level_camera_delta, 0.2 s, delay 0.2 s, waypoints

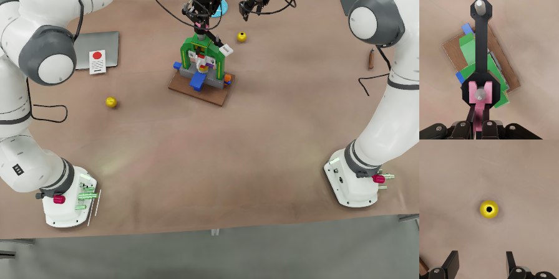R 165 857 945, -3 99 12, 86 -4 51, 58. L -24 719 752, 0 100 0, 78 0 63, 10. Camera 1057, -1 91 41, 100 1 0

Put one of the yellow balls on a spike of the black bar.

R500500499500500500499 L500485500500500500510
